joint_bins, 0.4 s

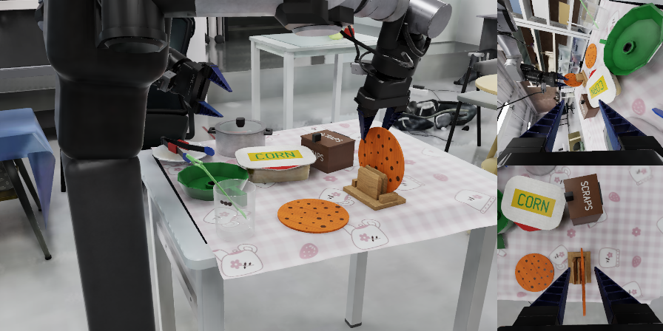R joints -93 -41 85 -43 60 -73 15, 514 -129 139, -2 36 -93, 100 7 0, 49. L joints 26 69 -6 -127 -38 -32 95, 263 142 170, 37 -87 -32, -26 23 -94, 70. Camera -142 -1011 495, 35 86 -37, 93 -38 -1

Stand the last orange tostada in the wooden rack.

115 107 127 98 128 122 149 123 128 128 128 128 128 128 128 172
